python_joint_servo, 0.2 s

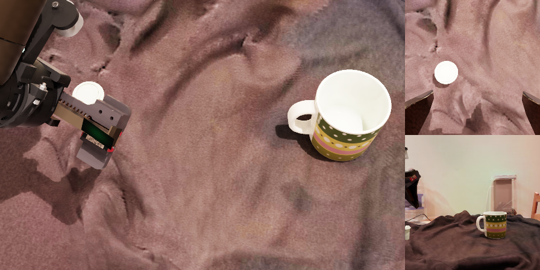R joints -21 81 52 -27 3 -2, 328 -134 120, 47 -25 -85, -36 -93 7, 88. Camera 62 -317 630, 45 11 -88, 23 -97 0
arm.servo_j([-0.367, 1.417, 0.900, -0.468, 0.047, -0.031])
arm.gripper.move(0.088)

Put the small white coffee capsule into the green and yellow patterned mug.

arm.servo_j([-0.333, 1.449, 0.940, -0.508, 0.015, -0.016])
